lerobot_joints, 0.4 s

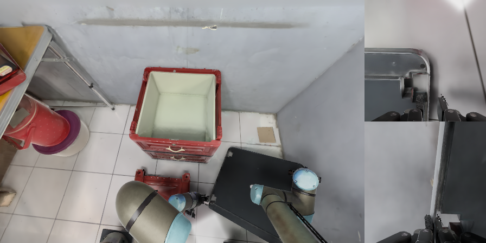R joints -98 -106 -135 -12 60 1, 428 -641 245, 18 -54 -83, 27 83 -48, 5. L joints -122 -139 -138 31 67 -19, 273 -148 76, 11 -53 -84, 32 82 -47, 20. Camera 296 -44 1135, 41 7 -91, 9 -100 -4
{"right_j1.pos": -98.2, "right_j2.pos": -106.0, "right_j3.pos": -135.1, "right_j4.pos": -12.0, "right_j5.pos": 59.6, "right_j6.pos": 0.6, "right_grip.pos": 5, "left_j1.pos": -122.0, "left_j2.pos": -138.8, "left_j3.pos": -137.7, "left_j4.pos": 30.6, "left_j5.pos": 66.8, "left_j6.pos": -19.4, "left_grip.pos": 22}

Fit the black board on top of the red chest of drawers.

{"right_j1.pos": -98.3, "right_j2.pos": -106.1, "right_j3.pos": -135.0, "right_j4.pos": -12.0, "right_j5.pos": 59.6, "right_j6.pos": 0.5, "right_grip.pos": 0, "left_j1.pos": -122.1, "left_j2.pos": -141.5, "left_j3.pos": -135.5, "left_j4.pos": 30.7, "left_j5.pos": 65.6, "left_j6.pos": -19.4, "left_grip.pos": 22}
